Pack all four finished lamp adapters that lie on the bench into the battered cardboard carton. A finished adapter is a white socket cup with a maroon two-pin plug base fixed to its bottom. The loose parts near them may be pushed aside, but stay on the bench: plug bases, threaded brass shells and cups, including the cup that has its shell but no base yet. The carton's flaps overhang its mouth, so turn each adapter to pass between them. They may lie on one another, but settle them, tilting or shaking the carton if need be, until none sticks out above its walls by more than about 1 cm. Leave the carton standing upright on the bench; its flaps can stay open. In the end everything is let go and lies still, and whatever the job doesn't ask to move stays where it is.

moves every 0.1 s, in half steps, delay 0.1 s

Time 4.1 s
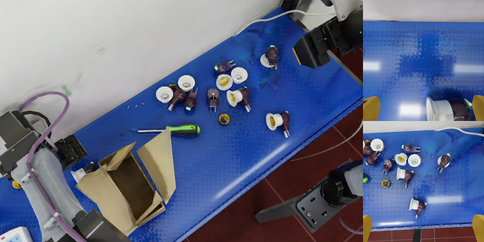C569 R567630344475589539584500554093 L423693298486597518580500561083

L564500476468478464500
L561498473466480466500
L554494472471482473500
L547490470475484477500
L537488472481488482500
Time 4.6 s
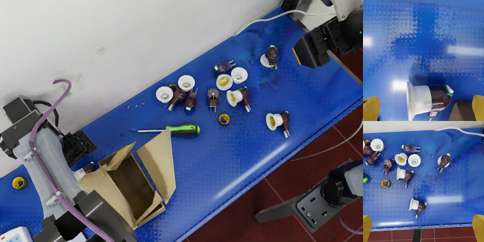C569 R567630344475589539584500554093 L431696298500600504574497567083

L526486475485490486500
L521486478490492490500
L518486481490494490500
L518486481491494492500
L516486483491494492500
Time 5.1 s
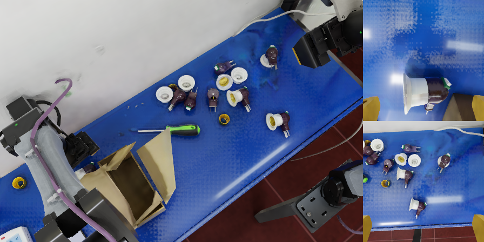C569 R567630344475589539584500554093 L432696297503600500573498569083

L516486483491494492500
L516486483491494492500
L516486483491494492500
L516486483491494492500
L516486483491494492500
L515488484493496493500
L515492487493496493500
L512496490494498495500
L510498493497500494500
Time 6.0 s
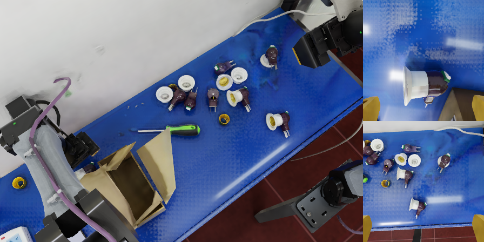C569 R567630344475589539584500554093 L433694296505600498571498570083

L508498494
L508500494
L508500494
L508500494
L508500494
L508500494
L508500494
L505500494
L503500497
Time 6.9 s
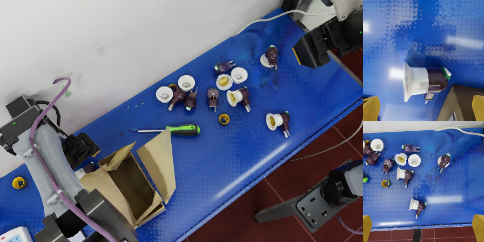C569 R567630344475589539584500554093 L434694295506600497571498571083

hold
hold
L501504499499500499494
L503506497497500497494
L504516498494500497500
L504526498493500496500
